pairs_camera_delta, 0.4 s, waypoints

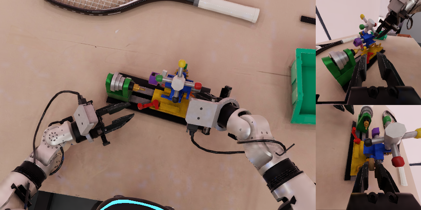R 83 -14 880, -57 -35 74, 23 -94 -26, 14. L -68 14 882, 92 -38 7, 39 88 -28, 23. Camera 936, 0 -28 -96

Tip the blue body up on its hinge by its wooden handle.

R: position x=+5 y=-15 z=-4 rotation rx=-7.0 ry=-2.8 rz=+1.2 grip=-1 | L: position x=+0 y=+0 z=-1 rotation rx=+0.2 ry=+0.0 rz=-0.3 grip=+1
